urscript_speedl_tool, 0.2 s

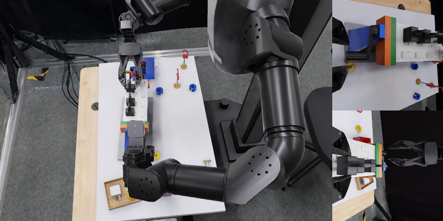R -137 916 686, 1 44 -90, -100 1 -1, 32. L -89 962 454, 0 76 65, 100 0 0, 34. Camera 1192, 0 85 53, 100 0 0

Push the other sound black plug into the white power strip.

speedl(in_tool([-0.003, -0.002, 0.005, 0.03, -0.04, -0.02]), a=5) # right
rq_move(199) # right
speedl(in_tool([0.000, 0.000, 0.000, 0.00, 0.00, 0.00]), a=5) # left
rq_move(160) # left
